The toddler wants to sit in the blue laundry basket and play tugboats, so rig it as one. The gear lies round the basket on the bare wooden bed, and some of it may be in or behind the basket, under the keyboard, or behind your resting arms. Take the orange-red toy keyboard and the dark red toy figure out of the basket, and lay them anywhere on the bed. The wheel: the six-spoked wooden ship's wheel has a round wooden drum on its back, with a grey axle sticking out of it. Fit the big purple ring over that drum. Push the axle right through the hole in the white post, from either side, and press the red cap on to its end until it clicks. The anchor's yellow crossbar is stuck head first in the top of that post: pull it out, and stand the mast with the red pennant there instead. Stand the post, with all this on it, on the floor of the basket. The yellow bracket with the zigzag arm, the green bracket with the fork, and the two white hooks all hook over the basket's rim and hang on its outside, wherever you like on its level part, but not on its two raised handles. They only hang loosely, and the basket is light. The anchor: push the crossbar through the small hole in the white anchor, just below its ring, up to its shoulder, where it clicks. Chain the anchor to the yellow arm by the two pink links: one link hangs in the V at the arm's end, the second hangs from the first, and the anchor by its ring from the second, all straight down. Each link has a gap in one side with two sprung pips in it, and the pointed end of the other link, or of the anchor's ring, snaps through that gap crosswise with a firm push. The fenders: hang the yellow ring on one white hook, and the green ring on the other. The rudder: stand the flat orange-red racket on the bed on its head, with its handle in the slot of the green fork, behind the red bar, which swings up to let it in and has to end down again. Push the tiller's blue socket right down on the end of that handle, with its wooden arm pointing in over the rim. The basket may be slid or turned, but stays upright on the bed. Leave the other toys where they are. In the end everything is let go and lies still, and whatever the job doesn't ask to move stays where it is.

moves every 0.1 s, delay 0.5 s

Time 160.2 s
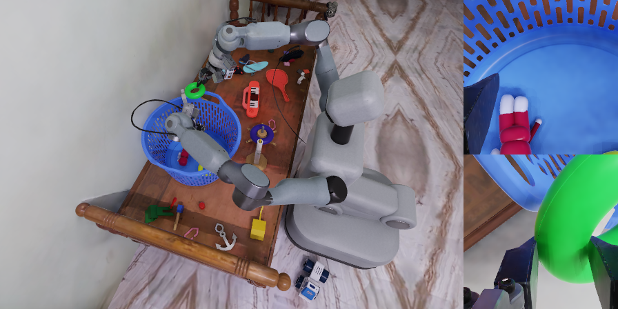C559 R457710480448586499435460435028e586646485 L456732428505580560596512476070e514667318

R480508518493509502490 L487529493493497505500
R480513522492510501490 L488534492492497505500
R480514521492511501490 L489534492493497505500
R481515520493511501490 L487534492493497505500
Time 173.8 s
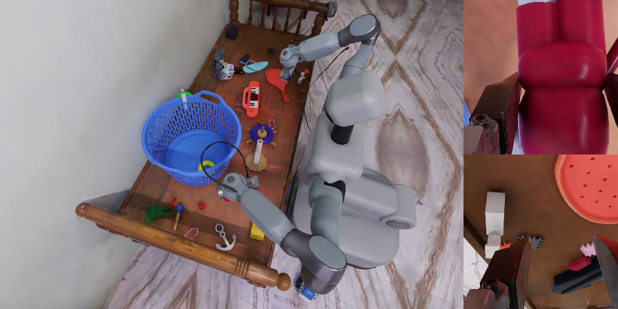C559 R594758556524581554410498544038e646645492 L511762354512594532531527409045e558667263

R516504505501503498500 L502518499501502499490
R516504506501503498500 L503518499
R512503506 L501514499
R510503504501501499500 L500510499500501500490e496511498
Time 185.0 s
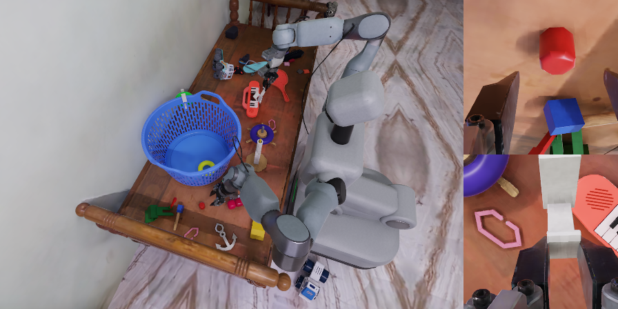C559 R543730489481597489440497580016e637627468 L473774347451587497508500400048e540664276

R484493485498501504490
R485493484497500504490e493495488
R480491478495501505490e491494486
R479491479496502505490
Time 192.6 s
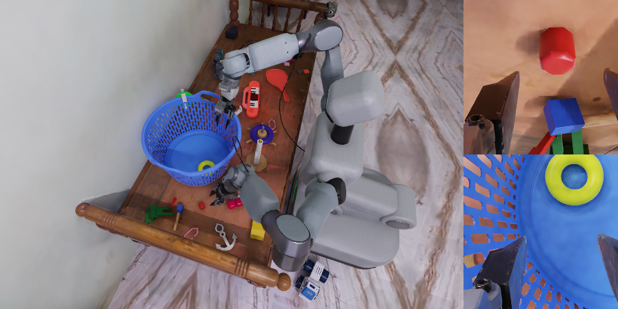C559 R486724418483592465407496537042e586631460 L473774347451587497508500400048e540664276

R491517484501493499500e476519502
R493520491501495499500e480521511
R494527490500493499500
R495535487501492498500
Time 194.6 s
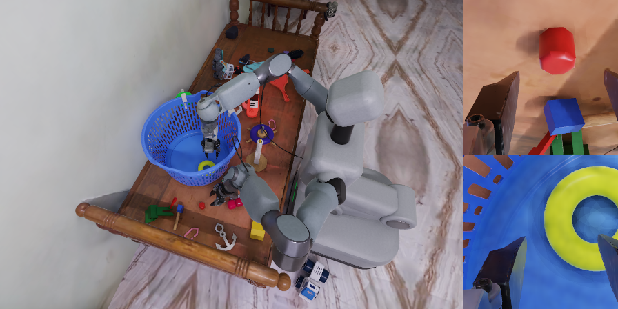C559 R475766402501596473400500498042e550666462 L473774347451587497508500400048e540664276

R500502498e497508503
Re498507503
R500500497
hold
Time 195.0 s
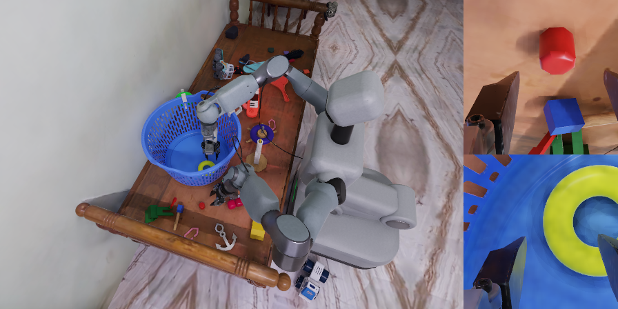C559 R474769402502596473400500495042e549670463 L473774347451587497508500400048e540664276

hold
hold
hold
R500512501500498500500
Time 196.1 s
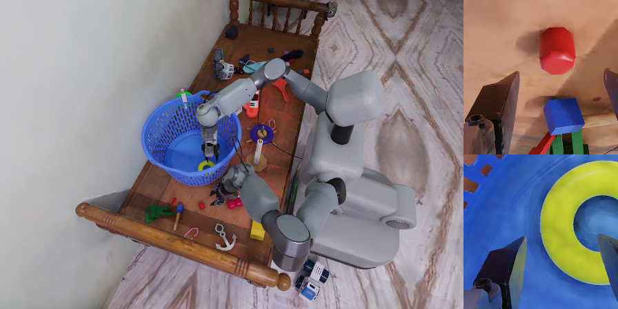C559 R474778403503596474400500491042e547677465 L473774347451587497508500400048e540664276

R500510498
R500508497e498514505
R500508498e498515506
R502507495
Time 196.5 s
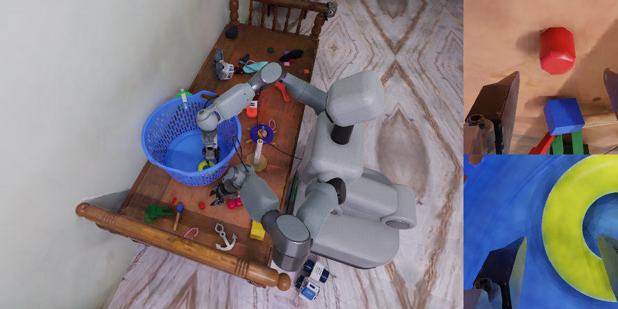C559 R474783402503596473400501491042e545682466 L473774347451587497508500400048e540664276

R500507497
R500506498
R500503499
Re500505503
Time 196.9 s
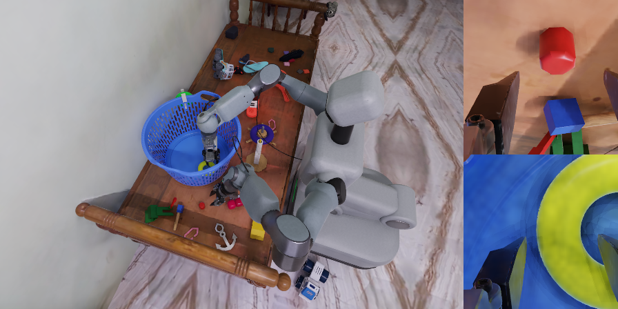C559 R474787401503596474400501491042e545686466 L473774347451587497508500400048e540664276

R500501500500499500460e500505503
R501500499499499500460
R500500500500500500470
R500500500500500500474
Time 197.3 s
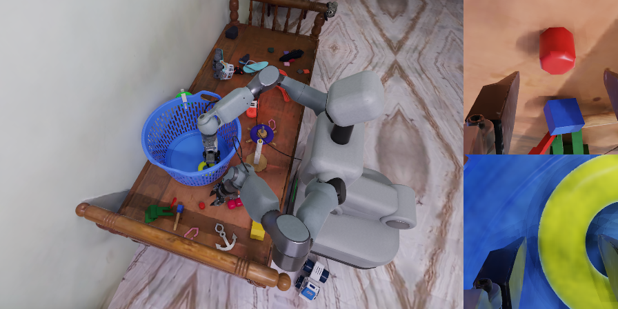C559 R474789401503596473400501491042e544688467 L473774347451587497508500400048e540664276

R500500499500500500474
R500500499500500500474
hold
hold
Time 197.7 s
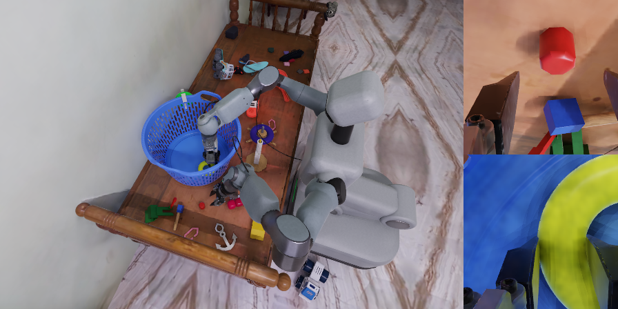C559 R474789401503596473400501491027e544688467 L473774347451587497508500400048e540664276

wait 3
R500480500
R500460500
R501444504499499503490
R504442508499498504490
R508442511499497503490
R509443510499497504490
R509443512499497504490
R510443512498496504490
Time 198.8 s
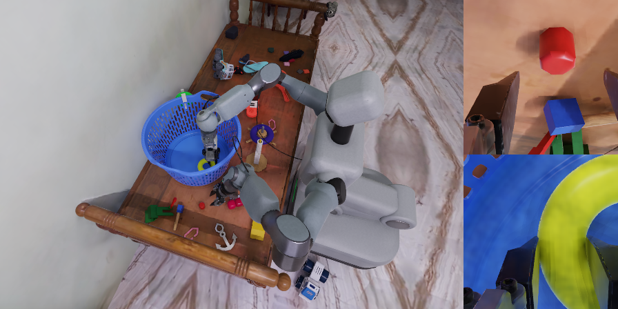C559 R475776401503596473400500490027e547682469 L473774347451587497508500400048e540664276

R510443513498496505490
R511444514499497505490
R514445516499496505490e530470510
R516447519498495506490e533471511
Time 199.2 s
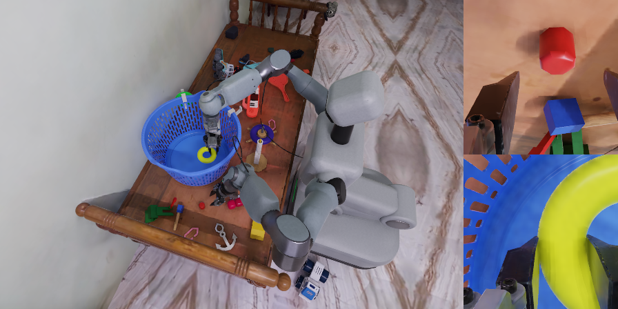C559 R478753406499596472401495487027e555670475 L473774347451587497508500400048e540664276

R520456530498495507490
R526464535498495507490
R526480533498495507490
R525493528498494507490e541496525
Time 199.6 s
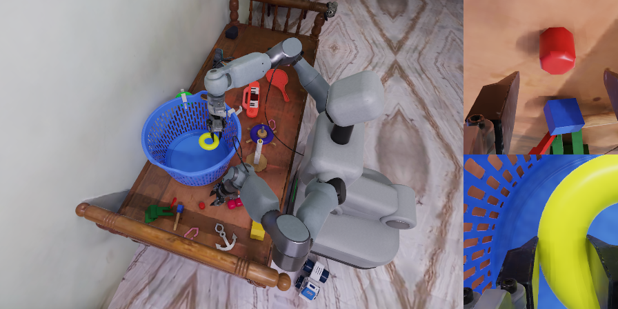C559 R483730411495595469403488481027e566661481 L473774347451587497508500400048e540664276

R525501527499494506490e540497521
R517501520500497503490
R517501519499497503490
R521502524499496505490
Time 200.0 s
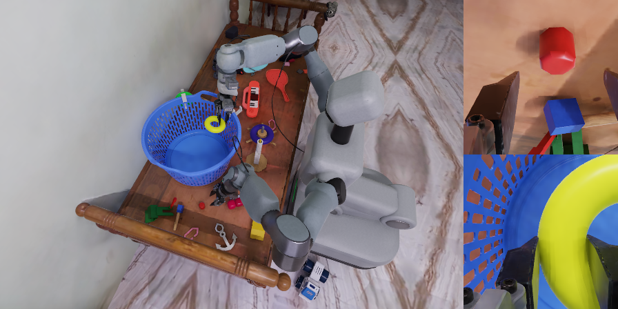C559 R491715424487593465406477475027e580655490 L473774347451587497508500400048e540664276

R523501529498496506490e540508520
R517501517499496504490e527501509
R516502519499497504490
R520503524498496505490
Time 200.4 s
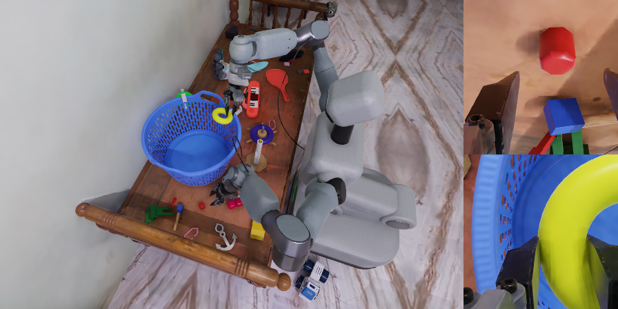C559 R499715433483591463409471469027e594655498 L473774347451587497508500400048e540664276

R523503529498496505490
R517502517499496503490e525508508
R515507517498496504490e526510507
R518512523498495506490
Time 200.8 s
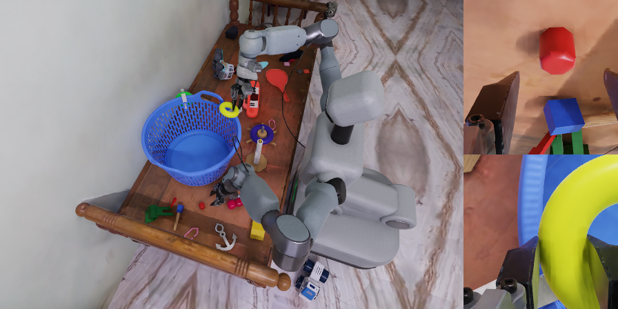C559 R506715443479589460414464465027e606659505 L473774347451587497508500400048e540664276

R521515526498496506490
R515510515498497504490
R512510511498497504490
R511511511499496504490e519512503
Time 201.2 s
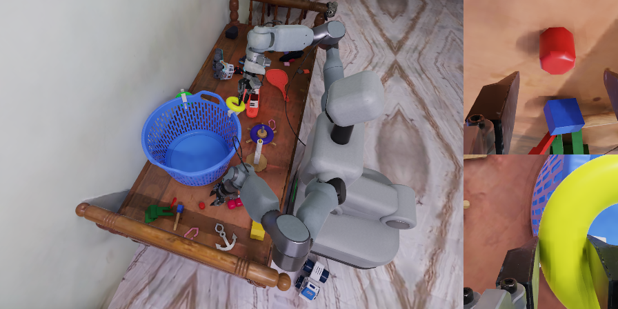C559 R513716452475586456419457461027e618666511 L473774347451587497508500400048e540664276

R510511510499497503490e517509502
R508509509499498503490
R507507507
R505506505499499501490
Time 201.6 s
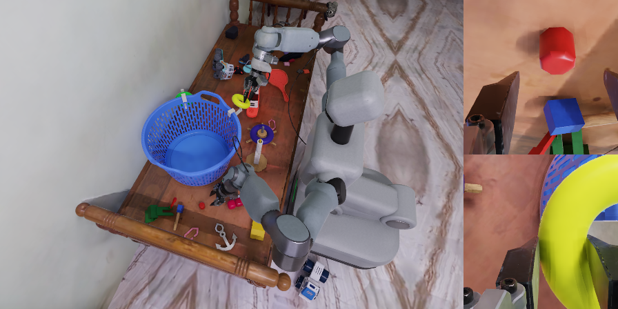C559 R520722461471583452425449458027e628675515 L473774347451587497508500400048e540664276

R505505504500498502490
R505505505
R505505504499498501490e507503500
R504505504
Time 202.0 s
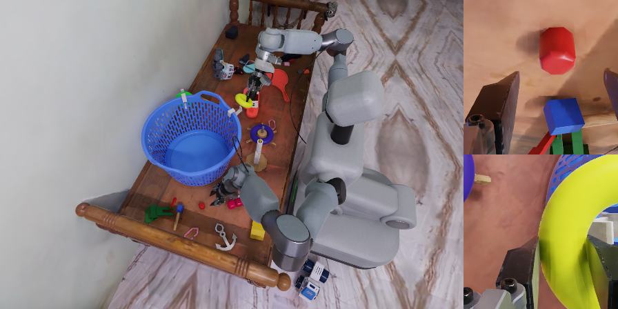C559 R522725464469581450427446457027e633679516 L473774347451587497508500400048e540664276

R503503503500500501490
R501501502
hold
hold
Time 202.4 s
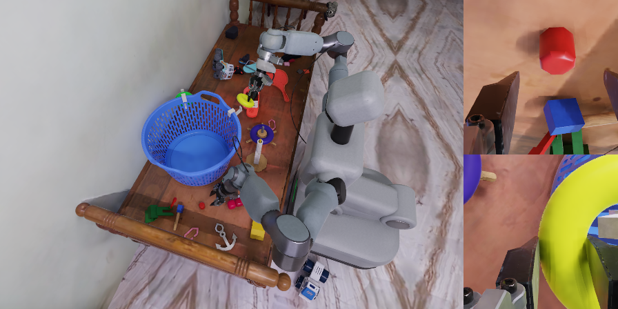C559 R524726466469580449430445455027e635682516 L473774347451587497508500400048e540664276

hold
R495507494
R489513489500499499490
R494511492
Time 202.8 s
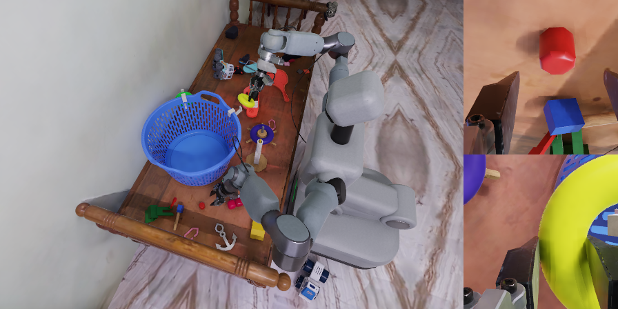C559 R524727467468580449430444455027e636682516 L473774347451587497508500400048e540664276

R494511495
R492512494500500499490
R494513493
R497508496
R499507499
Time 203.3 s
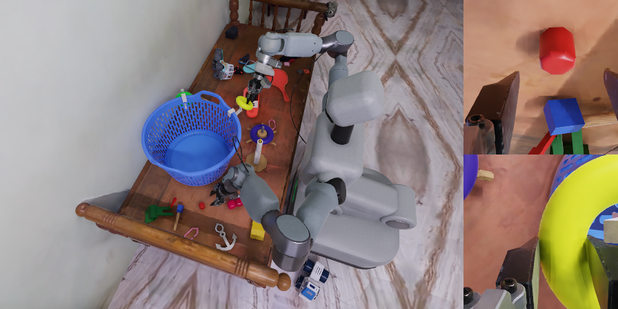C559 R522730464469580449430445455027e634680516 L473774347451587497508500400048e540664276

R500508499
R500509499
R500509499
R500509499
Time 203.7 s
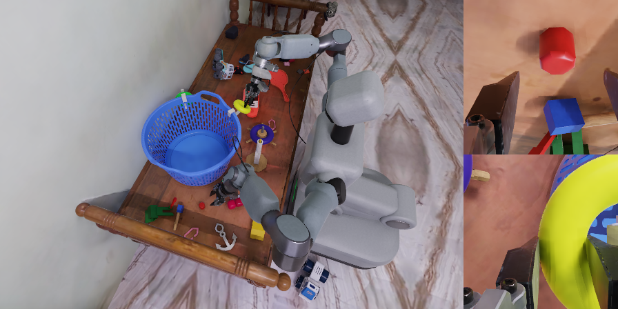C559 R519734462470580449430445455027e631678516 L473774347451587497508500400048e540664276

R500508499
R501506499
R501504499
hold
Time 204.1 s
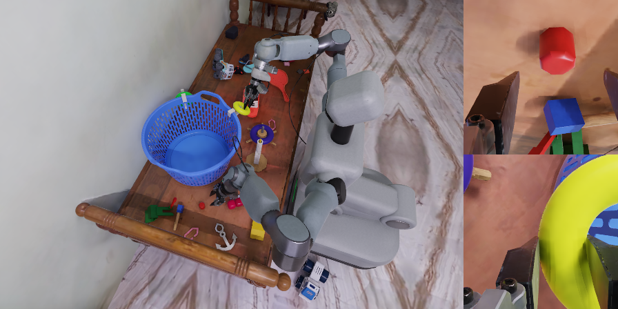C559 R519737462470581449430445455027e630679516 L473774347451587497508500400048e540664276

R500501500500499499514
R500501500500499499511
R500500501500500500509e500504501
Re501505501
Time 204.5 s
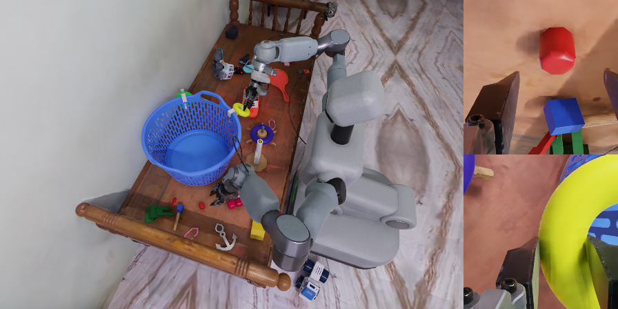C559 R518739461470581449430445455026e630679516 L473774347451587497508500400048e540664276

hold
hold
hold
hold
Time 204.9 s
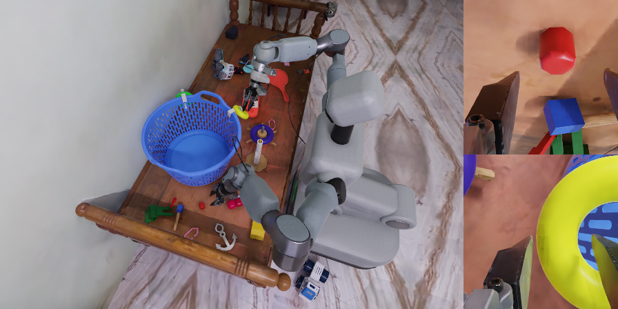C559 R518739462471581449430445454036e630679516 L473774347451587497508500400048e540664276

hold
hold
hold
R506484508
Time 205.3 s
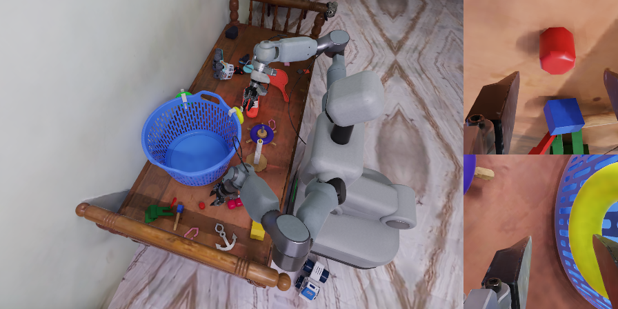C559 R518739462471581449430445454036e630680516 L473774347451587497508500400048e540664276

R511468517501500502500
R504466507503499511500
R499474491504497517500
R500482479505495518510
R499484477506495518510
R499486475506495518507
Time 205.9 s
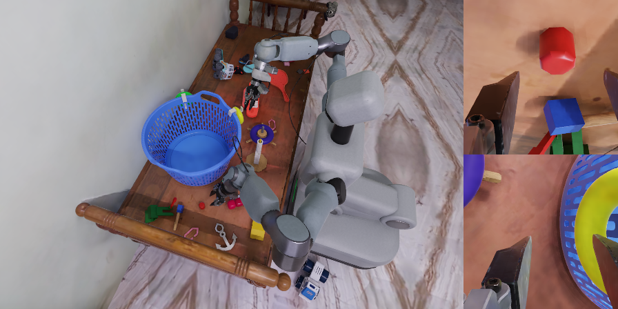C559 R521734465471581449430446454036e633682517 L473774347451587497508500400048e540664276

R499486475505495518500
R500486475505495517500
R500486476506495518500
R500488476506494518500
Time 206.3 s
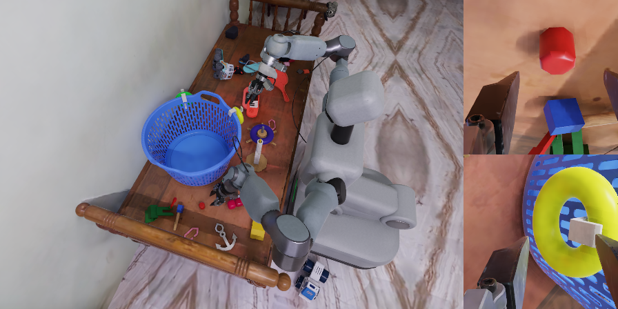C559 R520725460453575454448434446044e641689517 L473774347451587497508500400048e540664276

R501490476506493516500
R502492477507491515500
R503493478507490515500
R504497480507489513500
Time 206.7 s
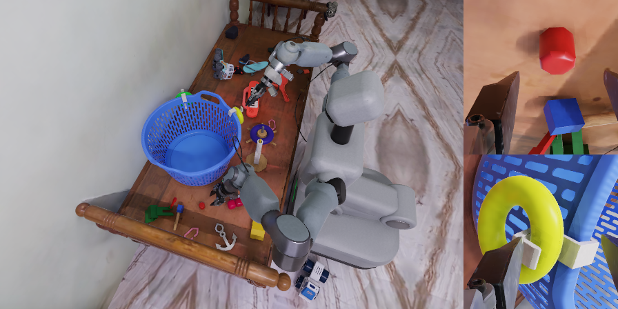C559 R519719452437564456470428438046e646698517 L473774347451587497508500400048e540664276

R506500481508487511500
R506504483509486508500
R506506485509486507500
R507508488509485505500
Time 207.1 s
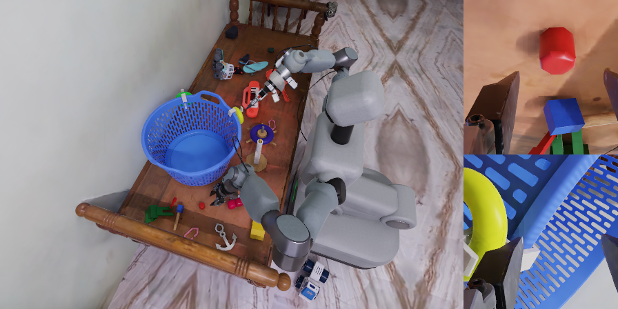C559 R518715444428552454495430429046e649704517 L473774347451587497508500400048e540664276

R507510490509485503500
R504511492510486503500
R504507497506491500500
R506507497506490499500
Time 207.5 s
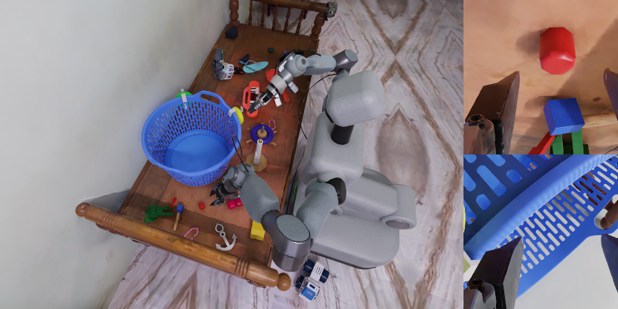C559 R521715437430548447520442421046e650706516 L473774347451587497508500400048e540664276

R508509496509485501500e503437489
R508512499511484502500e499440488
R507512499511486501500
R507512496511486501500
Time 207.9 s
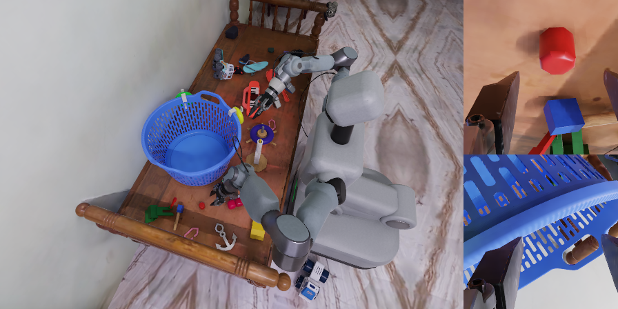C559 R523719433438552441537452420046e649698516 L473774347451587497508500400048e540664276

R506511494510485502500
R506511494510485502500e484456485
R507510494510485501500e483451480
R507512496511485501500
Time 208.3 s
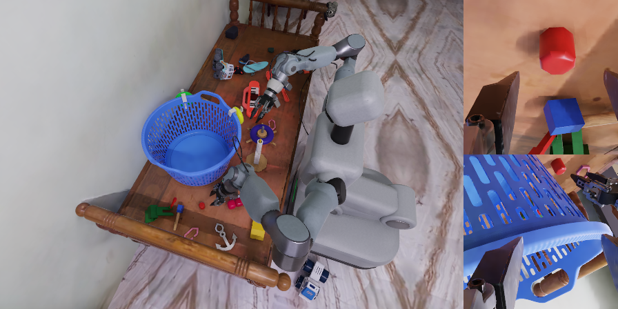C559 R527724430452560436558467426046e646677512 L473774347451587497508500400048e540664276

R506512495511485502500
R506511494510485502500e480470483
R507510493510485502500e480469481
R507511495511485501500
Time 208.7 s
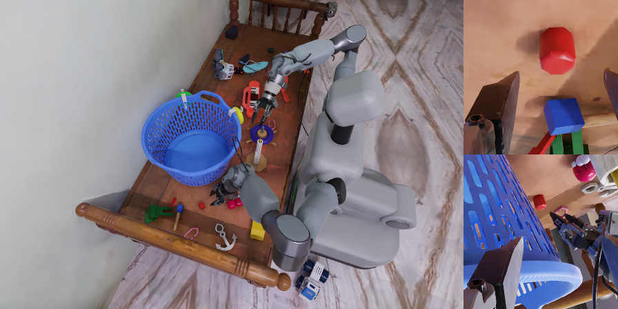C559 R530728426465569436575480437046e639663508 L473774347451587497508500400048e540664276

R504506497506491500500
R502505497505493501500
R504507497507491502500
R505506495507490501500
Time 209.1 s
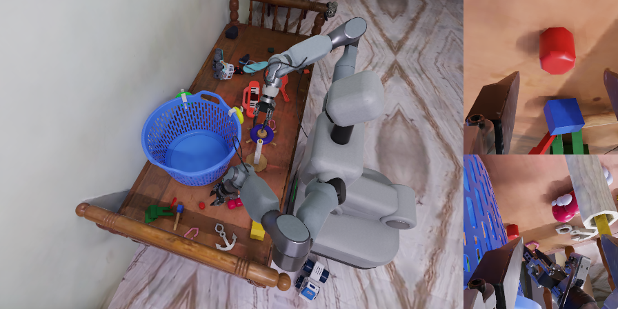C559 R533732424475576440587490452046e633653502 L473774347451587497508500400048e540664276

R503503497504494500500
R501503498503495500500
R502504498504493501500
R503505497505492501500
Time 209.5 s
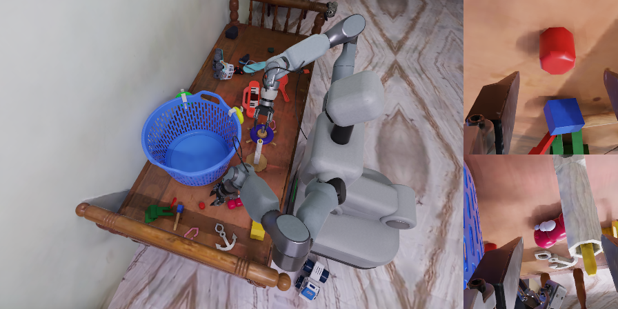C559 R535735423482582445593496464046e628648498 L473774347451587497508500400048e540664276

R503505497506493501500
R502503498503496501500
R501501499
hold
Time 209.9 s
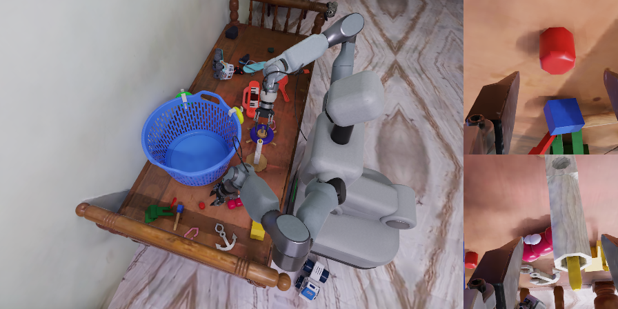C559 R536737421487585448596499474046e624644496 L473774347451587497508500400048e540664276

hold
hold
R499510492 L491509499
R497520484 L482518498500498500500
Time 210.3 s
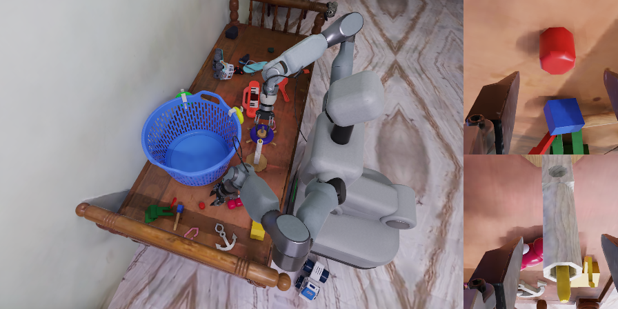C559 R537738420489587451598502480046e621642494 L473774347451587497508500400048e539665277

R499524481 L480523496
R499521485 L482520498
R500518487 L486517498
R500510492 L491509498
R501508494 L494508499
R499509494 L494509499
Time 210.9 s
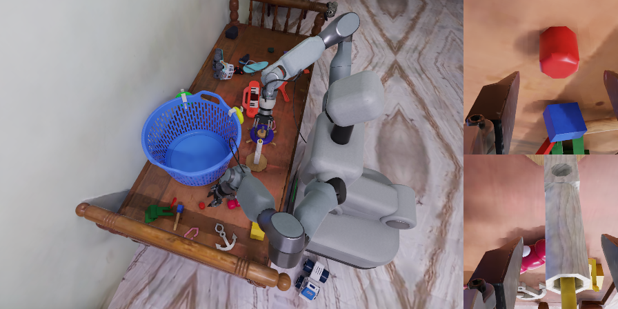C559 R535744416488587451598502479046e617642493 L468780346451587496509501400048e536665279

R500510494 L494510499
R500507495 L495508499
R500506495 L496507499
R500506495 L495507499
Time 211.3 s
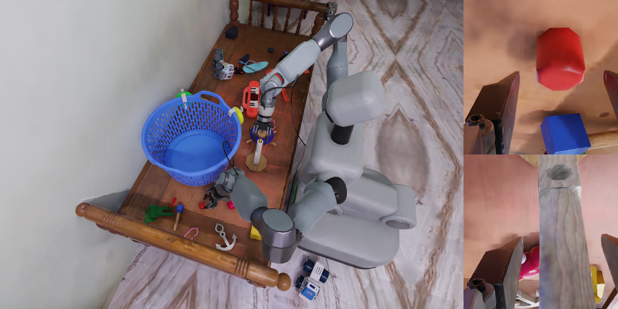C559 R535750412488587451598502480046e611642492 L464785346451587496509500400048e532667282

R500507496 L495507499
R500506496 L496506499
R501503497 L497503500
R501501498
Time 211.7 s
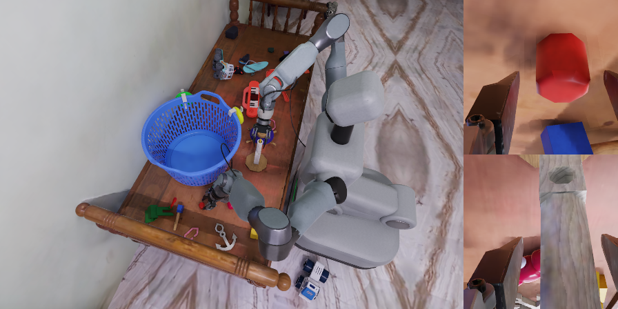C559 R534753410489587451598502480046e607642492 L462788346451587496509500400048e530669283

R500500499500500500460 L499500500500499501460
R500500499500500500460 L500501500500499501460
R500500499500500500466 L501501501500500500463
R500500499500500500474 L501501501500501499471
